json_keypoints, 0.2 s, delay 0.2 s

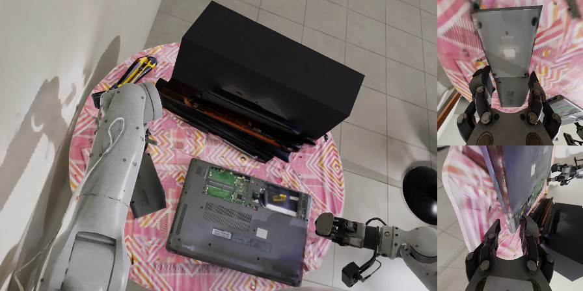R 255 -326 34, 34 76 -56, 35 45 82, 42. L 495 162 11, 6 1 -100, 32 -95 1, 74. Camera 151 201 868, 36 -29 -89, -11 -96 27
{"right": {"points": [214.8, -417.5, 101.0, 244.5, -340.0, 8.9, 266.1, -312.4, 59.9]}, "left": {"points": [488.2, 161.4, 130.9, 510.2, 117.6, 11.6, 480.5, 207.0, 10.5]}}

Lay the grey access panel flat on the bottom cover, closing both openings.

{"right": {"points": [215.0, -417.6, 101.1, 244.7, -340.1, 9.0, 266.3, -312.4, 60.1]}, "left": {"points": [453.1, 161.2, 127.9, 476.0, 118.7, 9.5, 465.4, 206.1, 8.8]}}
